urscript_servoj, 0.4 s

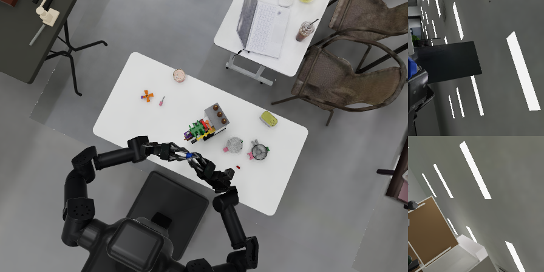R joints -19 -45 53 -106 -84 -13 42, 403 -24 340, 27 86 44, 87 -2 -50, 26. L joints -26 41 -65 -90 45 -49 -27, 397 10 328, 23 -87 43, -93 -33 -18, 21. Camera 423 -72 1383, 9 4 -100, 45 -89 0
servoj([-0.3345, -0.7829, 0.9237, -1.8438, -1.4642, -0.2298, 0.7349]) # right
rq_move(193) # right
servoj([-0.4608, 0.7179, -1.1363, -1.5666, 0.7901, -0.8547, -0.4669]) # left
rq_move(205) # left

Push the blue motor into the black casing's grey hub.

servoj([-0.3339, -0.7819, 0.9237, -1.8444, -1.4628, -0.2295, 0.7334]) # right
rq_move(133) # right
servoj([-0.4635, 0.7161, -1.1388, -1.5640, 0.7937, -0.8539, -0.4714]) # left
rq_move(231) # left
